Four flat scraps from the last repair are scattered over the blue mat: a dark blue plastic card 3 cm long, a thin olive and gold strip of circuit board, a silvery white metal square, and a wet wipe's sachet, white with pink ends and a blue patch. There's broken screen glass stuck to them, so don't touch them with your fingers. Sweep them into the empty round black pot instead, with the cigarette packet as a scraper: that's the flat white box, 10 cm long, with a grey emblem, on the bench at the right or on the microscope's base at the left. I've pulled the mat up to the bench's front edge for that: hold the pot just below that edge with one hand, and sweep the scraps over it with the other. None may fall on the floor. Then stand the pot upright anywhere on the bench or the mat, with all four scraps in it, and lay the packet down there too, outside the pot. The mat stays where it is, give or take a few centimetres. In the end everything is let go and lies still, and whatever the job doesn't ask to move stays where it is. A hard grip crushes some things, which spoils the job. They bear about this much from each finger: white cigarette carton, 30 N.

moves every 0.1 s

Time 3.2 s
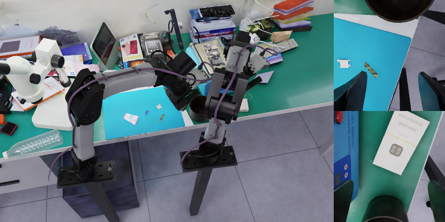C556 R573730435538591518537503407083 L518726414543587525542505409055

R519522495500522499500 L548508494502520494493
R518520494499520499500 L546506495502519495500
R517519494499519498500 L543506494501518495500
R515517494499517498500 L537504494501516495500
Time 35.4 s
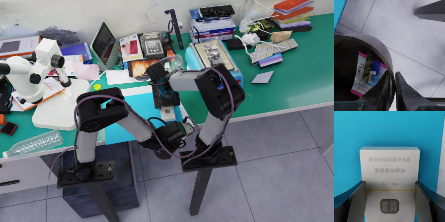C556 R501752429494590543599499516050 L509771385541584536560505420006

R495482518506501503500
R495483516505502503490
R495483516505502503490
R495482516505502503490
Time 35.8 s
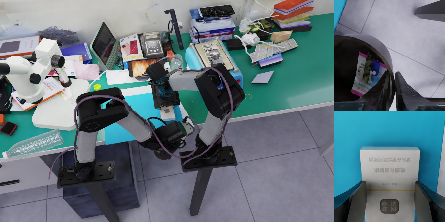C556 R501752430494590543599499516050 L509771385541584536560505420006

R496482516505502503504
R497485512505501503500
R500491506503501501490
R501495502
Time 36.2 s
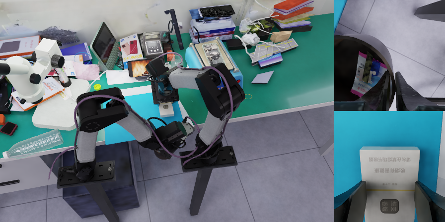C556 R500749433492589546599501515050 L509771385541584536560505420006

R501495501
R501495501502500501504
R501496501
R501498501501500500490
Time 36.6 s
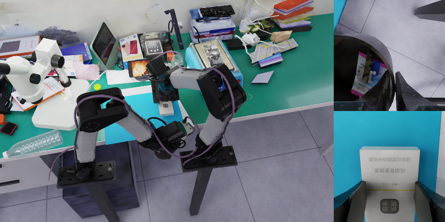C556 R499747434491588547599502515050 L509771385541584536560505420006

hold
R501502499
R501502499499501499504
R501502499
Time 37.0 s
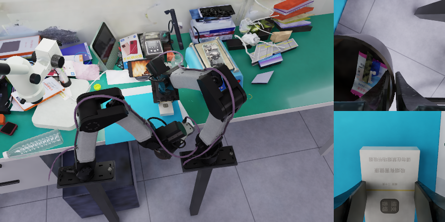C556 R499747434491588547599502515050 L509771385541584536560505420006

R501502499499501499490
R501502499
R501502499499501499504
R501502499
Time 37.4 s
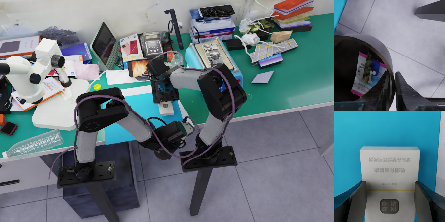C556 R500747434491588547599501515050 L509771385541584536560505420006

R501502500499500499490
hold
hold
R500501500500500500504
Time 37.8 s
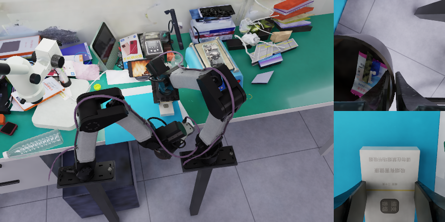C556 R500748433492588547599501515050 L509771385541584536560505420006

hold
R500500500500500500490
hold
R500505501501500500490 L495500494
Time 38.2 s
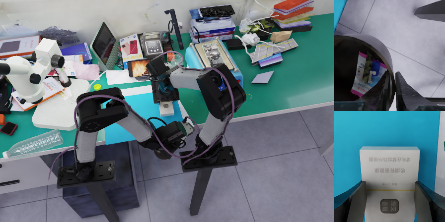C556 R500748433492588547599501515050 L509772385541584536560505420006

R500511501502500501504 L490501488
R499515501 L482500478
R500518500502500501490 L480495473500499497495
R501517498 L487491478500498495495
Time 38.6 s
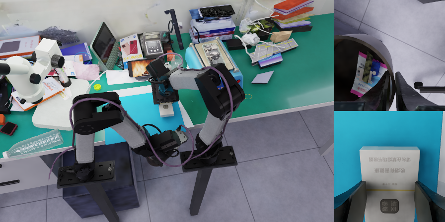C556 R500750434492588548599501515050 L500774377538586534558507419006

R500515499501500500504 L488488479500497494495
R500513499 L486487478501497495495
R500511499501500501490 L487489481501497496495
R501509498 L491477488500497497495
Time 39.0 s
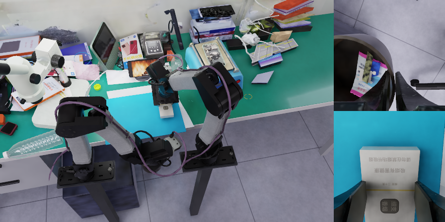C556 R500752434492587548599501515050 L496771370542585534557505418006

R501507497 L492467495500496499495
R501507497500500500504 L492465498500496499495
R501507496 L494461498
R501507496500500500490 L496459500500498502495
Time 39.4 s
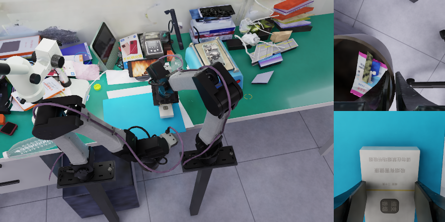C556 R500753434492587548599501515050 L494760368543583535559503419006

R502506497 L497454500
R501504498500500500504 L495451504
L489452508
R499500501500500501490 L486459510500499504495
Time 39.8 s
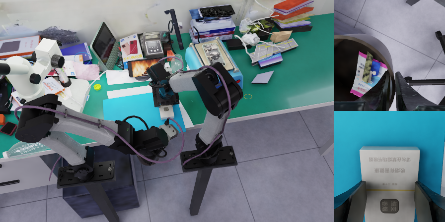C556 R500754434492587548599501515050 L494746369544582535560502420006

R500500500500500500514 L480471520500499504495
R500501499500500500513 L475481529500500504495
R500501499500500500510 L474488530500502503495
R501501499499500500514 L475492530499504502495
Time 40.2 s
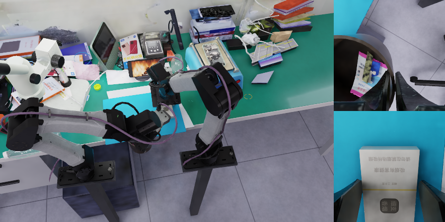C556 R500754434492587549599501515065 L487739379541582540565505424006

R500500499500500500514 L476498528499507502495
R500500499500500500509 L475502529498507502495
L484502517498508501495
L487500517498509500495
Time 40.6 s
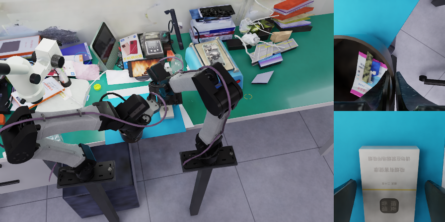C556 R500754434492587549599501514076 L478740389537584540566507425006

L487499521499509498495
L482499530499507498495
L489498522500508497495
R500494500 L493498521500510496495
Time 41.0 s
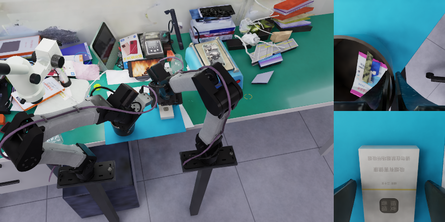C556 R500754434492587549599501514076 L470741398535585539566507425006

R500489500 L494500525500510496495
R500489500 L495500524500508496495
R502475501 L502504518501508496495
R502461502 L511504511503508494495
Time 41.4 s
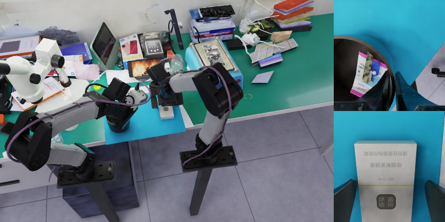C556 R501753432493588547599500514076 L465743403534586537564507424006

R507448505 L514504509503507493495
R512443506 L512505507502505494495
R515457503 L511502507501504494495
R518461499498498499500 L511502507501504494495
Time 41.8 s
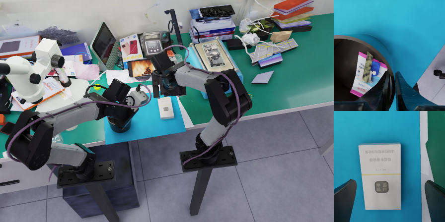C556 R504740436493586551599501511076 L465744403536586537562507422006

R519461496497496498500 L511502507501504494495
R515464497498496499500 L511502507501504494495
R511465497499495501500 L511502507501504494495
R509471496498495501500 L511502507501504494495
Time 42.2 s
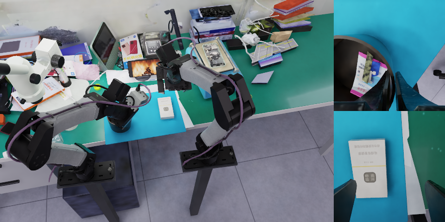C556 R508732436495586550599500511076 L465744403536586537562507422006

R506478496498495501500 L511502507501504494495
R502481497499496502500 L511502507501504494495
R499485497500496502500 L511502507501504494521
R498485498500496502500 L511502507501504495521
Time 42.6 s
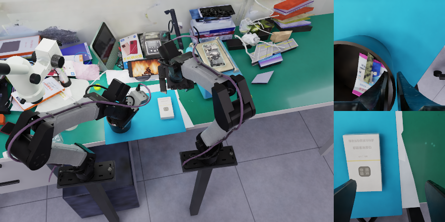C556 R511731435496588548599498511076 L466744403537585537562507422017

R497485500501496503500 L511502506501503495517
R497484500502496503500 L508502502500503495500
R497487501502497503500 L506502500499502496500
R498492500 L504501498498502498500
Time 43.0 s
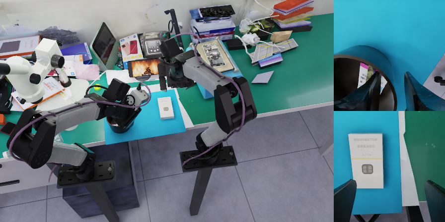C556 R510727435492587549599501514076 L467745405540583538561506421026

R499498500 L503500498
L501493498
L500486500
L500475500
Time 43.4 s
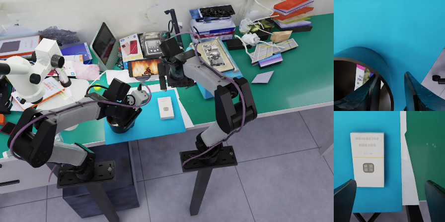C556 R510726435492587549599501515076 L468745404542584536560505420026

L499465500
L498459499
L496461496
L494467494
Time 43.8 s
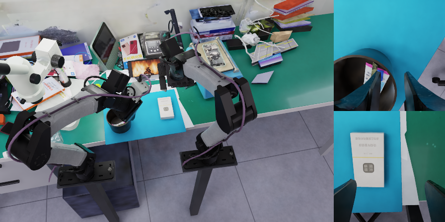C556 R510726435492587549599501515076 L470735406543582538560505420026

L493474492
L493482492
L494483493
L495482494
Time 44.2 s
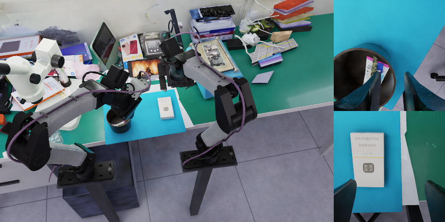C556 R510726435492587549599501515076 L469730405542583536560505420026

L496480496
L496480496
L496481496
L496481495
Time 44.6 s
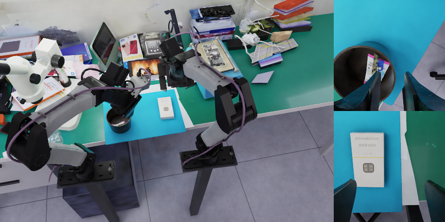C556 R510726435492587549599501515076 L469727405542584536560505420026

L496482496
L496485496
L496488496
L496489496
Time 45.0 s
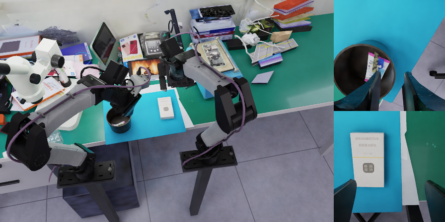C556 R510727435492587549599501515076 L469725405541584535560504420026

L496489497
L497491498
L497495498
L498499499
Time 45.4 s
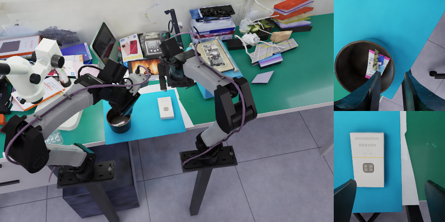C556 R510727435492587548599501515076 L468722404542583536560505420026

hold
hold
hold
hold
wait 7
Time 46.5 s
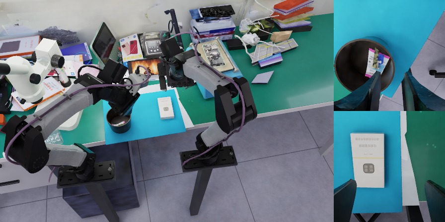C556 R510727435492587549599501515076 L468722404541584536560505420026

hold
hold
hold
hold
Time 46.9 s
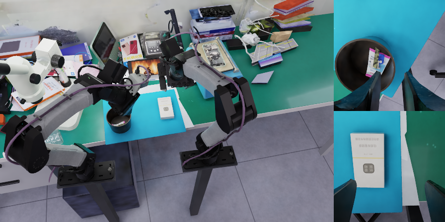C556 R510727435492587549599501515076 L468722404541584536560505420026

done
